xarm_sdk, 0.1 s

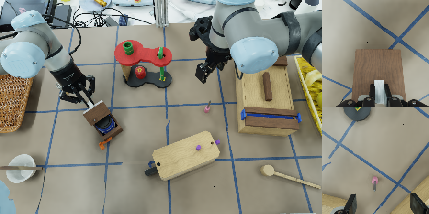R 559 -159 220, 0 0 -100, 59 -81 0, 77. L 505 275 156, -32 -23 -92, 59 -81 -1, 15. Camera 174 -3 817, 41 3 -91, -3 -100 -4
right.set_servo_cartesian([558.7, -158.5, 219.7, 179.9, -0.2, 36.0])
right.set_gripper_position(749)
left.set_servo_cartesian([504.9, 275.2, 156.3, -179.5, 23.3, 36.0])
left.set_gripper_position(145)

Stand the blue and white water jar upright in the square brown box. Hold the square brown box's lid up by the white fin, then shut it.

right.set_servo_cartesian([558.6, -158.5, 219.6, 179.8, -0.1, 36.1])
left.set_servo_cartesian([484.6, 260.2, 157.3, -179.7, 11.5, 36.3])
left.set_gripper_position(0)
